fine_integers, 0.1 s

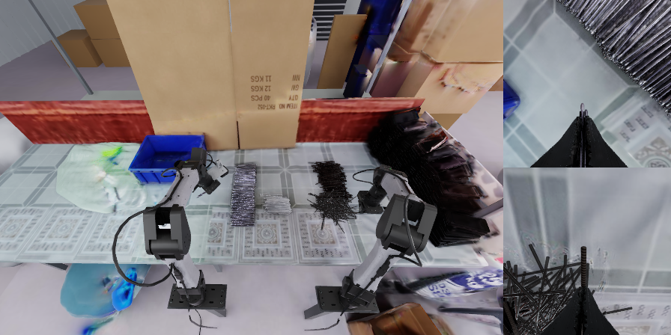R 321 -414 64, -2 1 -100, -100 -2 2, 2. L 410 249 133, 37 -18 -91, -71 -69 -15, 6. Camera -113 57 877, 65 2 -76, 2 -100 -2
32140,-41402,6432,22428,-21920,-288,242,41039,24928,13251,28016,-12303,6512,594

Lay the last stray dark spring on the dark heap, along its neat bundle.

32493,-39872,8564,22228,-22103,-297,0,45152,28312,16137,29136,-9870,8479,0
